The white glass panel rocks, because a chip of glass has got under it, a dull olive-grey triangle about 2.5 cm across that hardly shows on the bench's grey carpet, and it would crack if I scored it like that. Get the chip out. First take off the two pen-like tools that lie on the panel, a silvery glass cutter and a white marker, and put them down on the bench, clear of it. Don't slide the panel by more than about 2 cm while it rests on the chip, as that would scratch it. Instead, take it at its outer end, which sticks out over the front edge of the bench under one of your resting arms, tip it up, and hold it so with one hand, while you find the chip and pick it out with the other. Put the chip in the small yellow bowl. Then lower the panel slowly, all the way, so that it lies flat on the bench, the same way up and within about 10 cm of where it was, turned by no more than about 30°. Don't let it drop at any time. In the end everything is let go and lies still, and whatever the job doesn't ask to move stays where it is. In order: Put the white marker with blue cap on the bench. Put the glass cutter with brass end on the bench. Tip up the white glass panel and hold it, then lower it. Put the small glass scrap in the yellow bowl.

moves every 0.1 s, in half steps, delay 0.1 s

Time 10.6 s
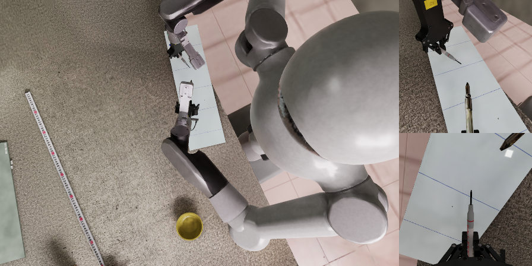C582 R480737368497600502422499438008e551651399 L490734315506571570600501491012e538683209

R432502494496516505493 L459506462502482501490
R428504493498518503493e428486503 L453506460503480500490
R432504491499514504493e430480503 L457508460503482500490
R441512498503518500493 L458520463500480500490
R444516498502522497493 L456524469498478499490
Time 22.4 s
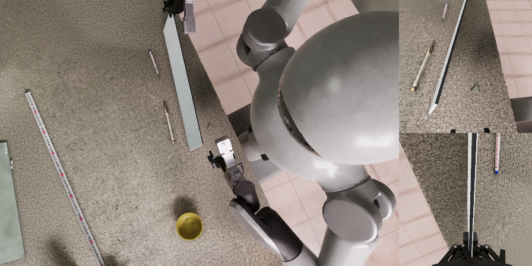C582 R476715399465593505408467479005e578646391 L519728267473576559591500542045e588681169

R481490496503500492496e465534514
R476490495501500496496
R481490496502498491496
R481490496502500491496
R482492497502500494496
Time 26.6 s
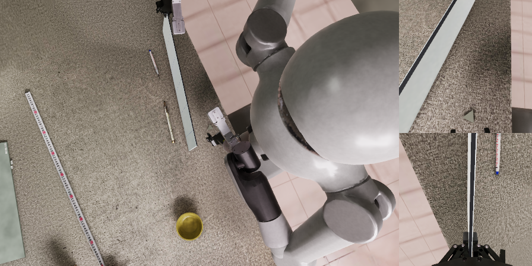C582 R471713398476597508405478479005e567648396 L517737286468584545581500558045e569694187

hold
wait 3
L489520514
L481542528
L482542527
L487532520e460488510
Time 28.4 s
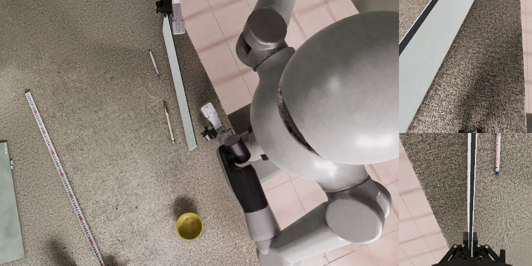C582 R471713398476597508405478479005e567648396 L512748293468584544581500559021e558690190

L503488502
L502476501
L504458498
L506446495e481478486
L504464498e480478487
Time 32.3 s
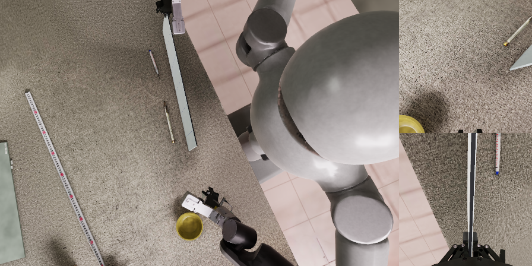C582 R471713398476597508405478479005e567648396 L504731222461587530549492587021e590654156

L489492452498490503490
L492494451496490502490
L490490440496488505490
L489488429496486505490
L493492452498490503490
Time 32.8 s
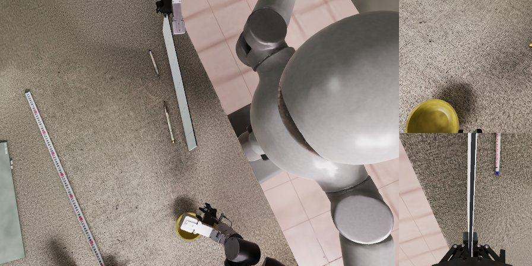C582 R471713398476597508405478479005e567648396 L502729207455586523540496592021e597650155

L493492460498492503490
L494494461498492503490
L493494462498492503490
L494496471499494502490
L495496476
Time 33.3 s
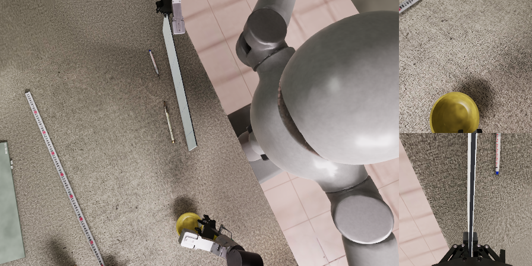C582 R471713398476597508405478479005e567648396 L501728198452586519534498594021e601647156

L496496479499496502490
L496494482
L498496483499496502490
L496496482
L496498482499496502490
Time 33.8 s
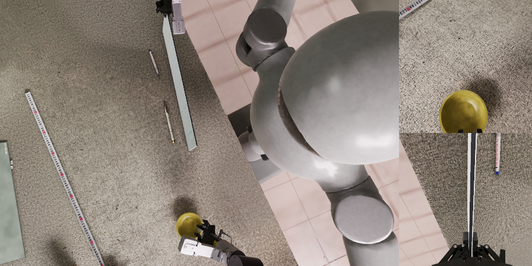C582 R471713398476597508405478479005e567648396 L500727194451585517531499595021e603647156

L497496488
L498498493
hold
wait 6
L481522506
L464542508
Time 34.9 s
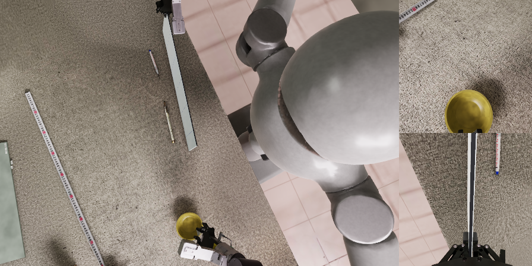C582 R471713398476597508405478479005e567648396 L499727191449585516530500596021e602647156

L469546512
L481542508
L488538506
L492536504
L493530502
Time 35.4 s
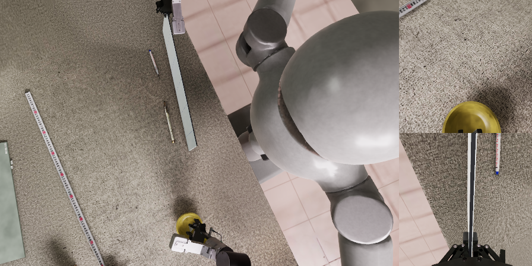C582 R471713398476597508405478479005e567648396 L492736193449585516530500596021e594652156

L496522502
L498518503
L499518502
L499518502
L500518503
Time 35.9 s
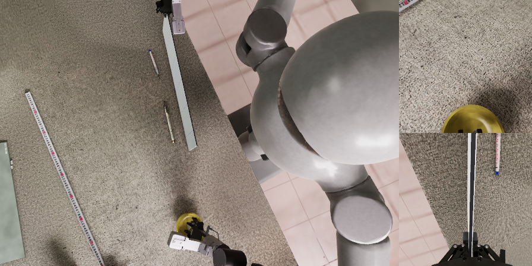C582 R471713398476597508405478479005e567648396 L491741193449585516530500596021e591654156

L500518503
L502516501
L503510500500500500514
L503504500500500500510
L503504500498500499508
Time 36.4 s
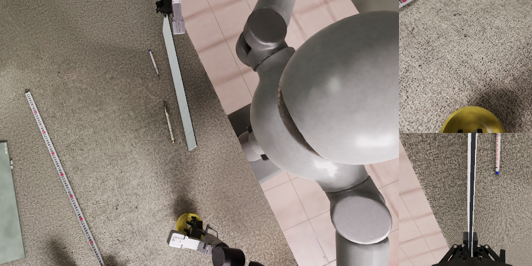C582 R471713398476597508405478479005e567648396 L490743194449585516530500596026e590655156

L503504500
L504504501
L504502501
L504502501
L504504501
L503504500
L503504500
L503504500
L504504501
L504502501
L504502501
L504502501
L503502500
L503502500
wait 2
R515506504496500515496 L506482499
R531510508494498528496 L508462499
R546516512493502532496 L510438493
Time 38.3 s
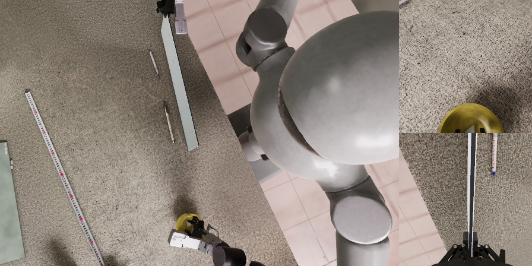C582 R472714398468595506407470478005e572650393 L491742194450585516530500595031e591654156

R543516510493502532496e595562421 L517430490
R531512506494502518496e556556442 L512450491
R525514504493502520496 L518454489
R525516504493498530496 L534448488
R526516505496502519496 L524458488
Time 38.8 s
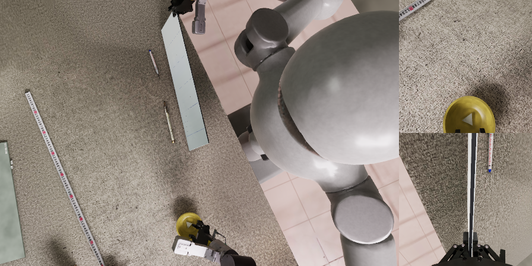C582 R480717401446584501418447479005e590661377 L497729192450585516530500595031e599648155

R526520505494502518496e530538440 L521472488
R525520504493500530496e531546426 L527474490
R535532506490502533496 L517482490
R534532505490502533496 L504492495
R531534506489502534496 L498496499
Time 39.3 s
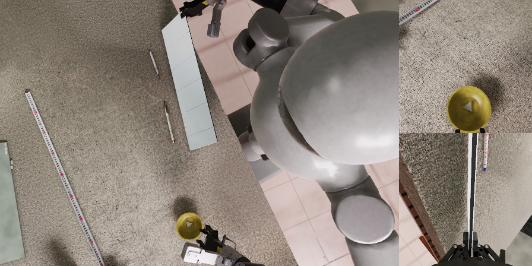C582 R487722402427568497433428482005e598671360 L503723190450585515529500596031e607644156

R526534505489500534496e502526457 L498496499
R522536504489500534496e499516474 L498498499
R524538505490500533496 L498498499
R520542503490500533496
R513538502490500533496e486512512
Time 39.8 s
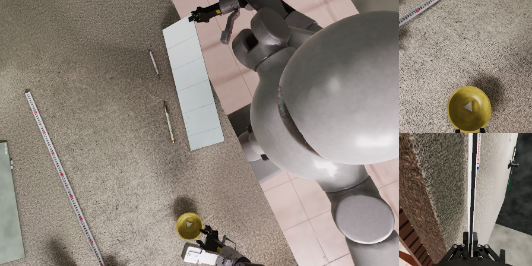C582 R494731404410542492459410487005e598679350 L503722190450585515530500595031e607644156

R509538502490500530496e489496534
R510538503492498524496
R507536500493498520496
R500530500494500518496
R497526500495500516496e475504536
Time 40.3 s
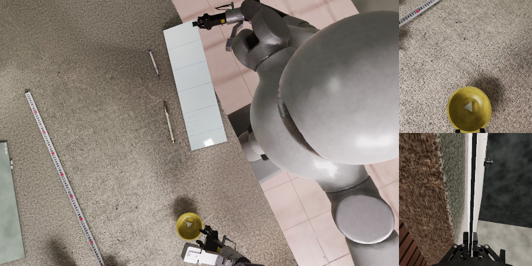C582 R497740405402519490482402494005e593683355 L502722190450585515530500595031e607644156

R497524500496500515496e476502539
R500522500497498508496
R500522500496498505496
R497516498
R497514498
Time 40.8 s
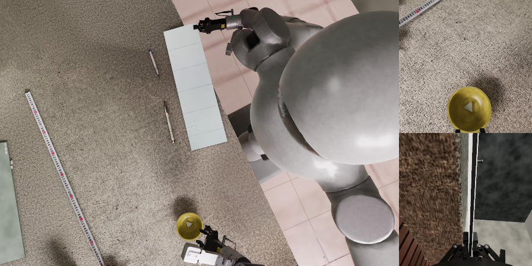C582 R497745405401509490492400498005e587685361 L502722190450585515530500595031e607644156

R498512499
R498514499
R501516498e494494515
R501518498e494494515
R502518497
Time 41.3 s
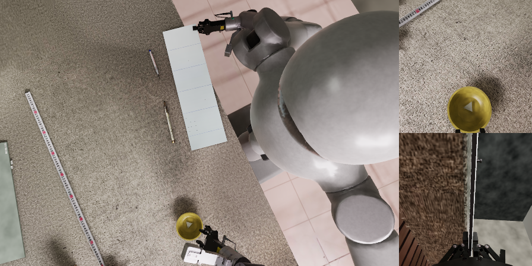C582 R496748405401507490493400498006e585686363 L502722190450585515530500596031e607644156

R501512498
R501508498
R502508497
R502508497
R502508497
R502508497
R502508497
R502508497
R502508497
R502508497
R502508497
R502508497
R502508497
R502508497500498497527
R502508497500498497527
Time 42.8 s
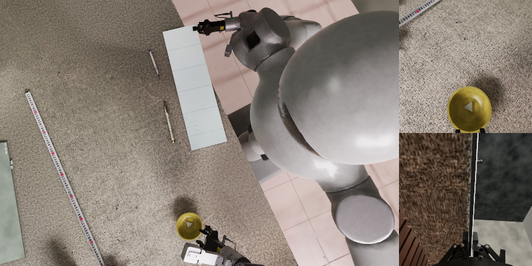C582 R496749405401507490493400498008e584686364 L502722190450585515530500596031e607644156

R501504498498500499521
R498492503499502502505
R498492503
R500490503
R500492503
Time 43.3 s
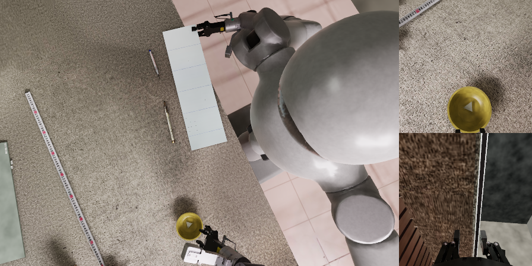C582 R496751404401510489490401497031e584686364 L502722190450585515530500596031e607644156

R521492506
R542490507
R553486510500500493500
R548480509502500487500
R540472510503502490500
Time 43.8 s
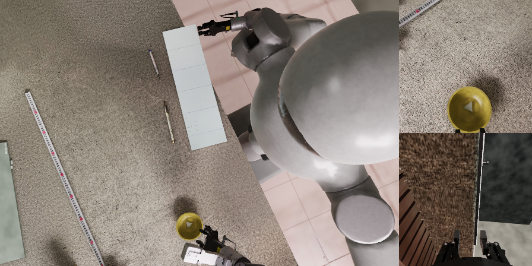C582 R504750405402514489486401497031e588682364 L502722190450585515530500596031e607644156

R522478507
R516460505e525460506
R515438504e532446507
R514458501
R507482500
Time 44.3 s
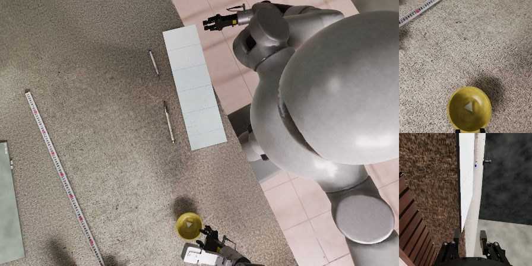C582 R510742406402518490482402496031e595674364 L502722190450585515530500596031e607644156

R499492502
R499492502
R499492502
R499492502
R499492502
R499492502
R499494502
R499496502
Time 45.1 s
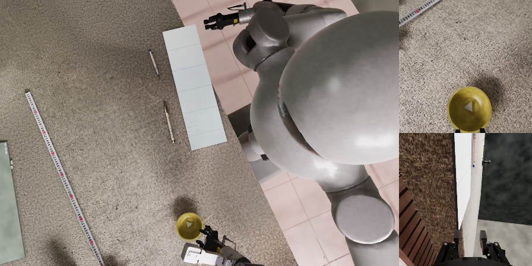C582 R510741406402518490483402496031e596672363 L502722190450585515530500596031e607644156

hold
hold
hold
hold
hold
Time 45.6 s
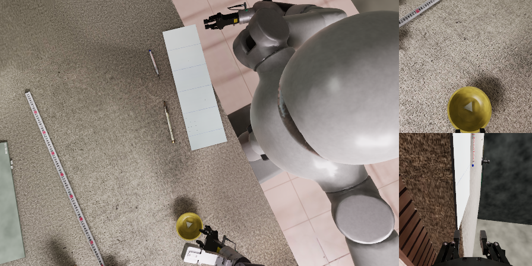C582 R510740406402517490483402496031e596672363 L502722190450585515530500596031e607644156

hold
hold
hold
hold
hold
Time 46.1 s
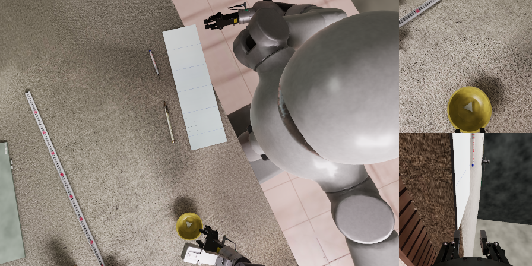C582 R510740406402517490483402496031e596672363 L502722190450585515530500596031e607644156

hold
hold
hold
hold
hold
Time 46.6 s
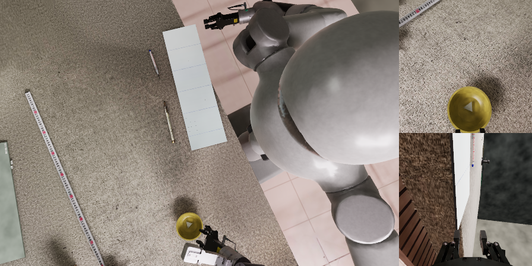C582 R510740406402517490483401496031e596672363 L502722190450585515530500596031e607644156

done
